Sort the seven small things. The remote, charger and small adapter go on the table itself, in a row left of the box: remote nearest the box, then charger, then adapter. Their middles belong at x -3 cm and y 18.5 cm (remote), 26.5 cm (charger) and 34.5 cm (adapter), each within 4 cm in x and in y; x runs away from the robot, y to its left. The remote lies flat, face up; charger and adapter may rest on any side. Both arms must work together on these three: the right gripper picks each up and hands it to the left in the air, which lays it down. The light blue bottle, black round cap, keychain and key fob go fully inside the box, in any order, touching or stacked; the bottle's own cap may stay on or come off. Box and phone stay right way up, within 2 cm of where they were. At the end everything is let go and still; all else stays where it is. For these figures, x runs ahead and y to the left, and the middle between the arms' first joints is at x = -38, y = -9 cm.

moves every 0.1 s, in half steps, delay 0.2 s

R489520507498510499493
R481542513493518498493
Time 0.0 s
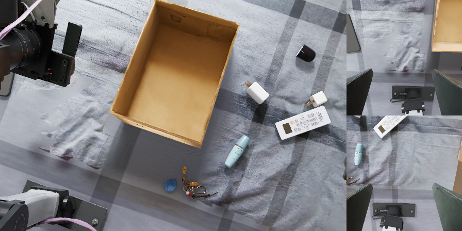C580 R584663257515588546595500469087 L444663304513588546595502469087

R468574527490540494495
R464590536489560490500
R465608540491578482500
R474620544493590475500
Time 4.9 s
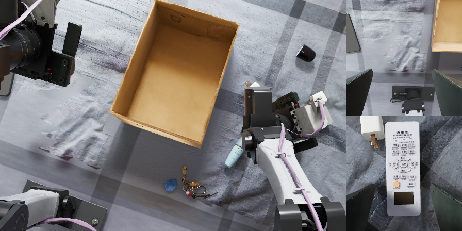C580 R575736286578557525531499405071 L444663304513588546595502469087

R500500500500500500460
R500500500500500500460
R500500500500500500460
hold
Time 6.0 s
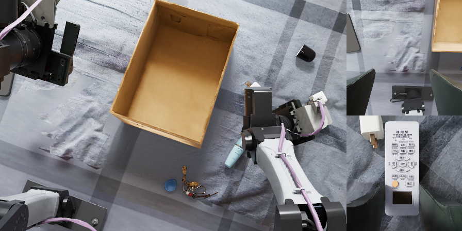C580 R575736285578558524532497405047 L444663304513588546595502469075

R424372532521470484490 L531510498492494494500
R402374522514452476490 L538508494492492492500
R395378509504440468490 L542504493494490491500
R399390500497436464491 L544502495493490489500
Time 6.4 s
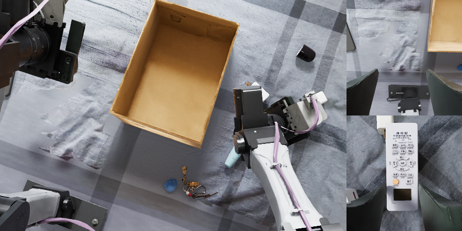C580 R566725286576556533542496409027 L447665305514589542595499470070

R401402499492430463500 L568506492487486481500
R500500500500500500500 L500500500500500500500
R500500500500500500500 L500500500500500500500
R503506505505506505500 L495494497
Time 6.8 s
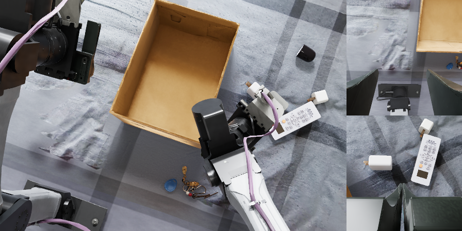C580 R548711287567546559570490429000 L454667304517591538596494472070

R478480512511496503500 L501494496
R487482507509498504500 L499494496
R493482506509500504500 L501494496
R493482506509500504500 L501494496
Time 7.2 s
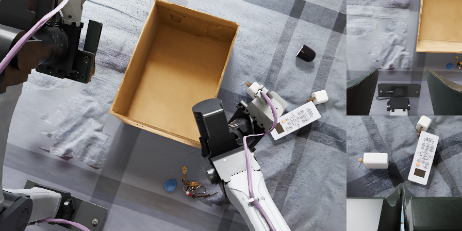C580 R550713287568548556568488428000 L454667304516591538596495472070

R504474501511508512540 L483510498502504499480
R515466496515516517540 L468524502504506499480
R534482487513532526540 L439554510502514499489
R544498486512546530540 L420576517501520502500
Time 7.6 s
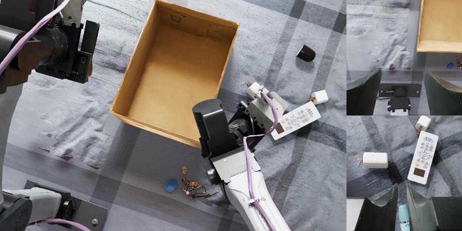C580 R550713286568548555567488427025 L453669304516591538596495472056

R545516499516546529535 L407602524495530503500
R537532513521540525516 L406618529490536503500
R526540520515524519500 L410604528495538503500
R519538524509514512500 L416590528501538504500
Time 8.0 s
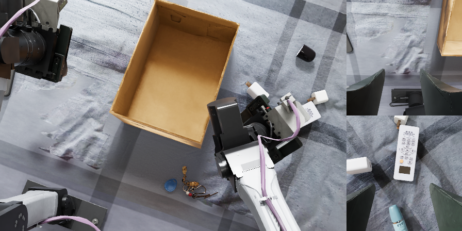C580 R557714281572555542553494415079 L437683308515592536595497469051

R511530512503508505500 L438566523502532501500
R508526500 L455550518502526499500
R506518498 L481532513501520498500
R506512498 L494520508501514496500
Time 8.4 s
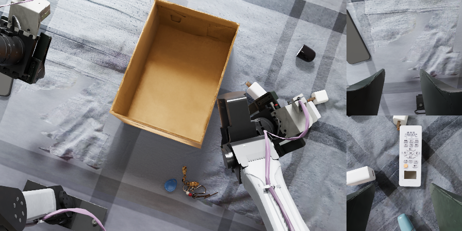C580 R560718284572557540547502412079 L423697311516593532590499457051

R506512498 L503510505501508496500
R506512498 L503508505501506496500
R506512498 L503508505501504496500
R504508499 L503508505
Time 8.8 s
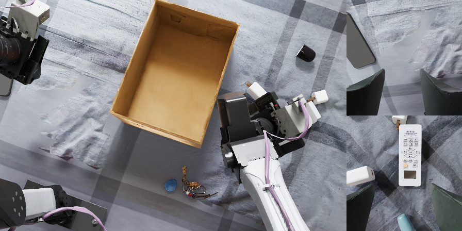C580 R560719284572557539546502411079 L421699312517593531588500452051

L503506503
L502504501
hold
hold
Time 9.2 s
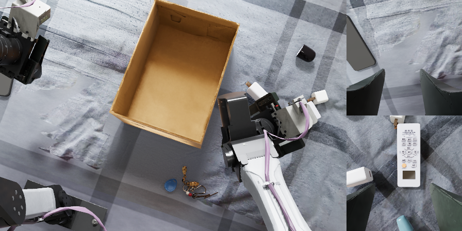C580 R560720284573557538545502411079 L421700312519593531587499450051

hold
hold
R515520500496500501500
R527542501494500500500
R534562497489500497500
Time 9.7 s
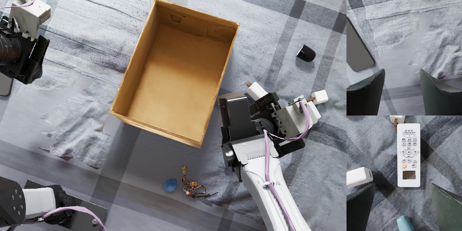C580 R560720284573557539545503411079 L421700313520593531587498450051

R534568495484498496500
R526556497486496495500
R521542501489496497500
R515530500491496498500
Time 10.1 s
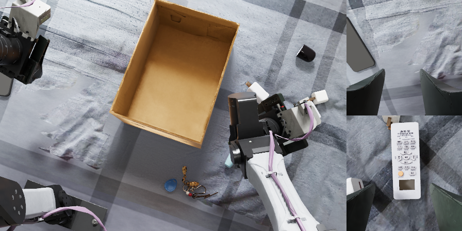C580 R566730285574557536542502409079 L421700313520593531587498450051

R511524501493496498500
R508520500493496498500
R506518498493496498500
R504510499495496497500
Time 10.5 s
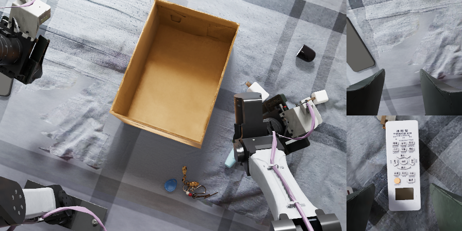C580 R569735286574558535542501409079 L421700313520593531587498450051

R501504498496496499500
R501500498496496499500
hold
hold
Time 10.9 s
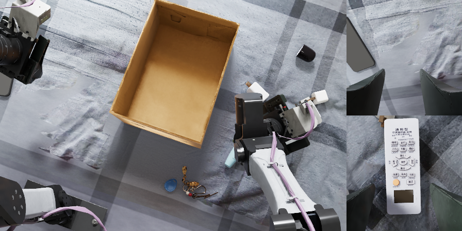C580 R569737286574558535543500410079 L421700313520593531587498450051

hold
hold
R500498500498498499460
R500498500499498498460
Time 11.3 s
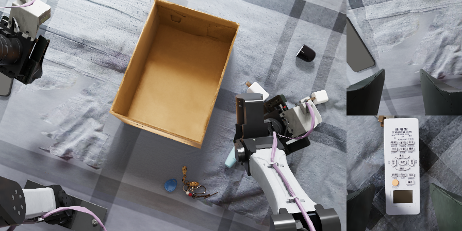C580 R569737286574558535543499410079 L421700313520593531587498450051

R500498500500500500460
R500498500500500500460
R500498500500500500460
R500498500500500500460
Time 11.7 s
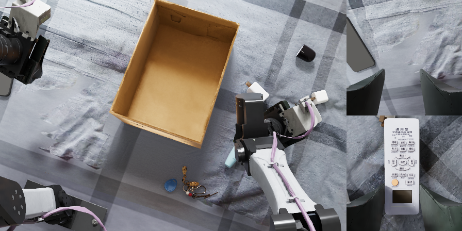C580 R569737286573558535544498410047 L421700313520593531587498450051

hold
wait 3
R499466511506500500490 L520478499502494499519
R497432521513500501490 L539456498504490499519
R486398526514492498490 L570440492500478492511
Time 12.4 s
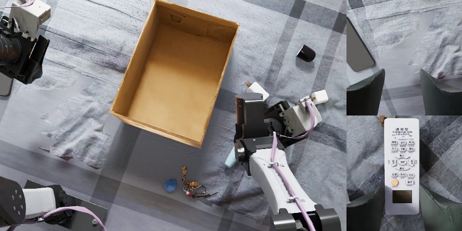C580 R569737286573558535544498410047 L421700313520593531587498450055

R477368537518486497490 L598424489500472485500
R451350535515466488490 L617424490494462479500
R426348532513448478490 L625432488487454474500
R398370521503432470490 L629434487484448469500
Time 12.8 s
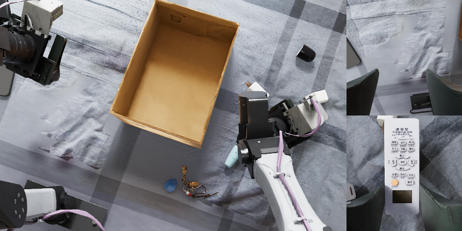C580 R568726285572558538548497412047 L432696310521594527590492457069

R391396510495426466490 L631440486479446466500
R386418505490422461490 L633442486476444465500
R386432505489420459490 L635440485476444465500
R375426514494418460490 L636440483477444467500
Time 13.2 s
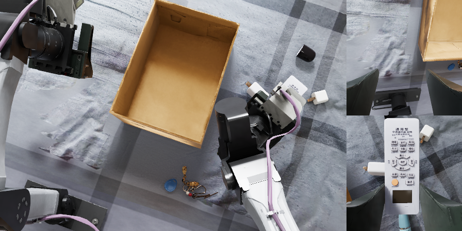C580 R552707289560548564575493434047 L451688308527593524595478477069

R366416519498418461490 L636440481477446467500
R357432521496416460490 L632446484479448468500
R347444526494416460490 L627452489480452472500
R358458525493424465490 L606474495484460477500
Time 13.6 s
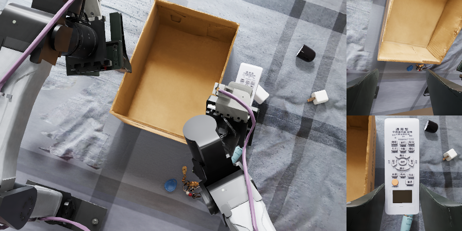C580 R532699290537543583593475472047 L472681306535591521593464503069

R369480520491432465490 L586494498483470484500
R393484518493448475490 L558512501487478491500
R407474516498458484490 L543524505492486494500
R436468515503474495490 L527518501495492497500
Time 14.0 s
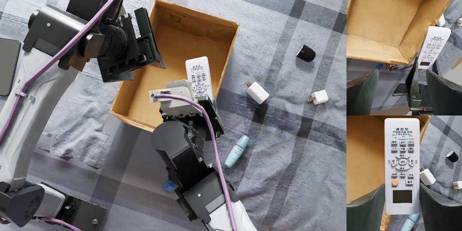C580 R512696292512545589590457510047 L487680306540589520587456521069

R458468513506484500490 L515512494494496500500
R472474511505492503490 L511502493
R476476510505494505490 L511500493
R476476510506496507490 L509500494
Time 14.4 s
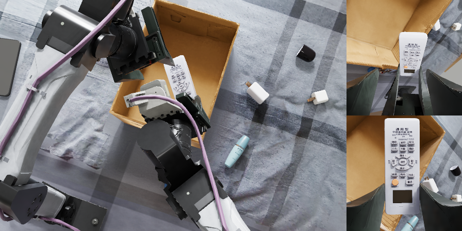C580 R506696293504547588585451522047 L490682307541589520585455526069

R476476510506496507490 L508500492
R480480509505496505490 L507500494
R485488506 L505500495
R493494504
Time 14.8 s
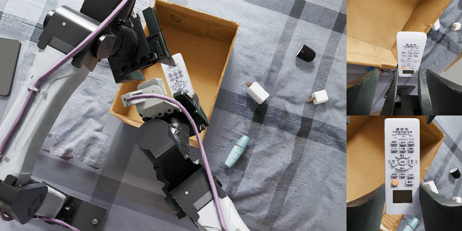C580 R504694294502546589585452523047 L491682306541589520585455526069

R496498501
hold
hold
hold
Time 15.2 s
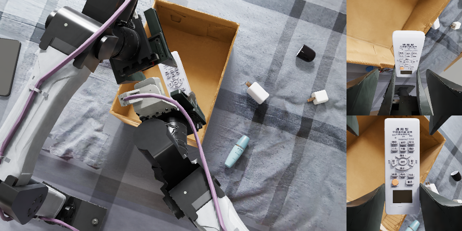C580 R503693294501545589585452523047 L492682306541589520585455527069

hold
L511514510501500498500
L524526521501502496500
L529536523
L526542522499500498500
L522538515
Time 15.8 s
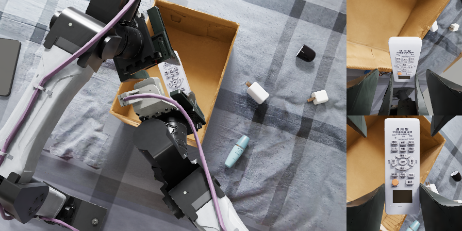C580 R503693295501544590585452523047 L494685308542588521585454526069

L517530510
L512522507
L510518506
L505512505
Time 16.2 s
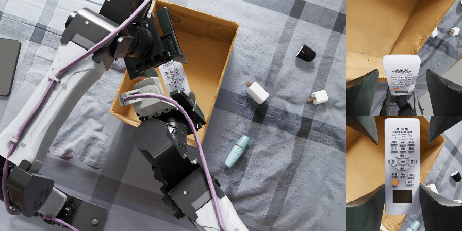C580 R503693295501544590585452523047 L497691311543588521585453525069

L503508505
L502504506
L502504506
L502502506
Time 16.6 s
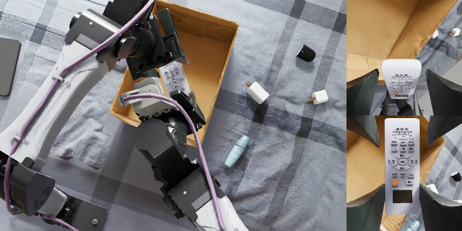C580 R503693295501544590585452523047 L498692311543588520585453526069

L501502504
L501502504
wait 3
L500500500500500500460
L500500500500500500460
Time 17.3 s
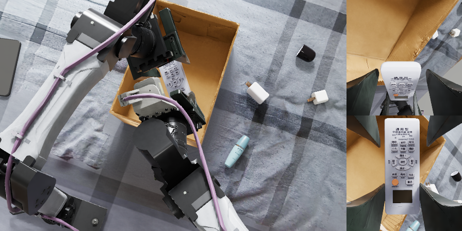C580 R503693295501544590585452523047 L498693311543588520584453526069

L500498500500500500460
L500498500500500500460
L500498500500500500460
L500498500500500500460
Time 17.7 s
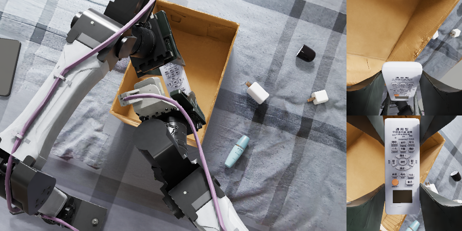C580 R503693295501544590585452523047 L498693311542588520585453526048

hold
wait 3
R500500500500500500530
R500500500500500500530
R500500500500500500526
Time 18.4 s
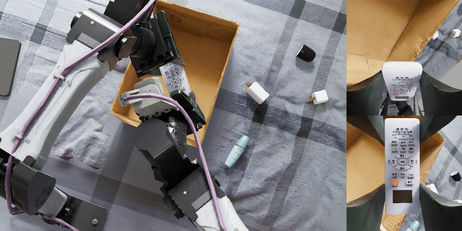C580 R503693295501544590585452523048 L498693311542588520585453526048

L502496499
L502494499
L502494499
L502494499
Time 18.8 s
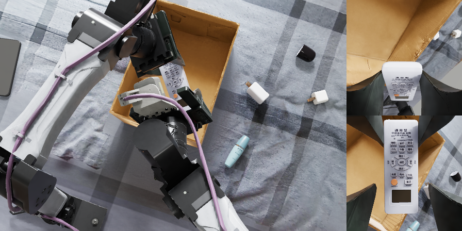C580 R503692295501544590585452523075 L498693311542589520585454526048

R509492473501504502500 L490470509504504499490
R519484447501506502500 L480444518506508500490
R521472424501506502500 L438440541508516506490
R525466415501508504500 L399454557508526514490
R547488444495506497500 L362500573505536526490
R572516475488506493500 L351532576504546532490
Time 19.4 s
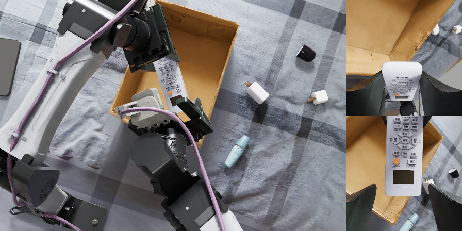C580 R502688287500544590585452524075 L493686313539591517587458525048

R601546515468500480481 L355570571503556534490
R618562539449492470481 L360592566504562538490
R617564550436480476489 L384628547500564539490
R603558554430470487500 L403656532494562541490
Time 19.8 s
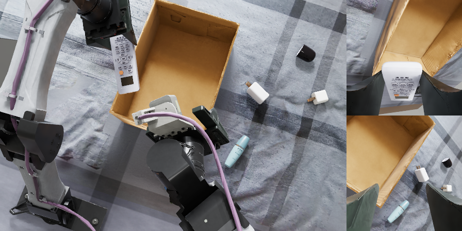C580 R514689284506553585583450526062 L470691324526596508596473511048

R598560551429466504500 L435666511492558539490
R590562551430466518500 L455664495487552537490
R586564552439468535500 L472636489489540530490
R582566553448470545500 L486610485492532523490
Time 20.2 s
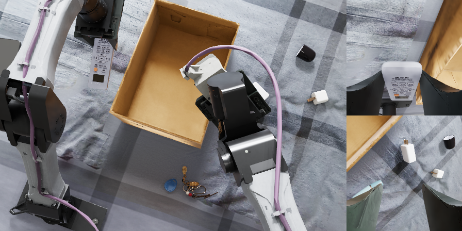C580 R537698293509582557577458548057 L459715330510599502598490484048

R562566548465474546500 L492584486493520514490
R541566545478476543500 L490570486494512508490
R508562529488480532500 L488556487493506506490
R488560518493486522500 L488550487493504506490
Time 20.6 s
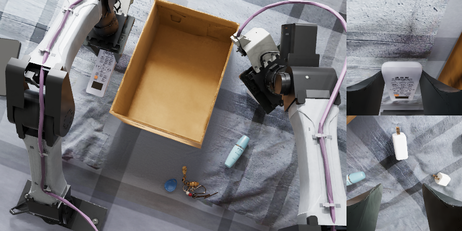C580 R555709302490594531578488561057 L458732330502600499596498471048

R480540503495490514500 L488542487493504506490
R486524495496494509500 L490538486495504503490
R489520488494496508500 L490530486495504503490
R491520488494498508500 L490524486495504503490
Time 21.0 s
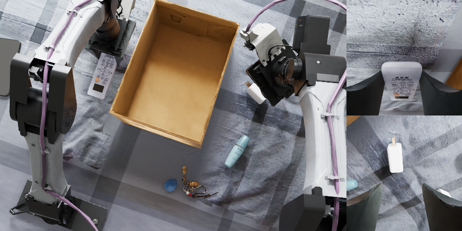C580 R556715306480594529575496566057 L458737329501600498596498470048

R490520486493498506500 L490518486495504503490
R492520486493498506500 L490518486495504503490
R494520485493498506500 L491518488495504503490
R496516491495498503500 L491518488495504503490
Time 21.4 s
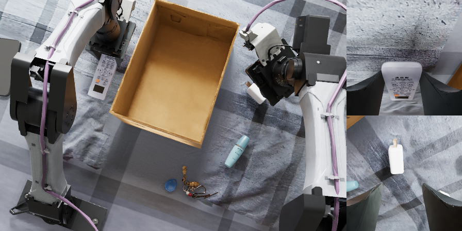C580 R555716306479593529575497566057 L458738329501600498596498470048

R498508494 L491514490495504503490
R501506498 L494512491
R501504498 L494510493
R503504497 L494510491
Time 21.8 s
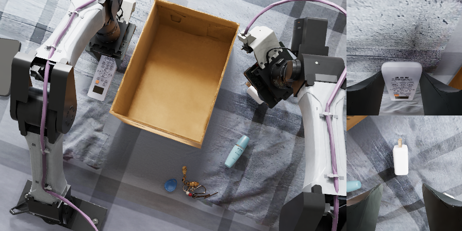C580 R554717305477593527574499567057 L458739329501600498595499470048

R501502498 L494510493
L494510493
L494510493
L494510493
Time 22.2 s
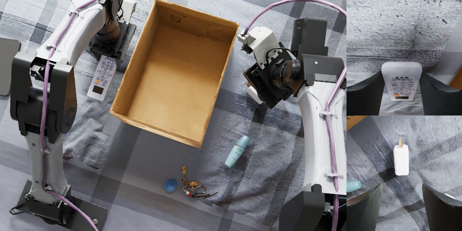C580 R554718305476594526574500567057 L458739329501600497595498469048

R492520502500498500500 L494510493497500503516
R482538503500492500500 L494510493497500503516
R485552504500494500500 L494510493497500503514
R489554505 L498504499
R493544506 L500470508506498498500
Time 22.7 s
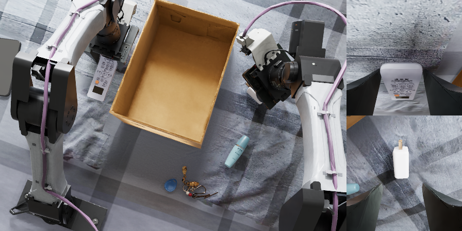C580 R554721305476594526573500568057 L458740328500600496595499468062

R493536506 L503436520512498497500
R493526506 L497400519514498496500
R491522506 L494366526519496493500
R491518504 L492358523539500482500
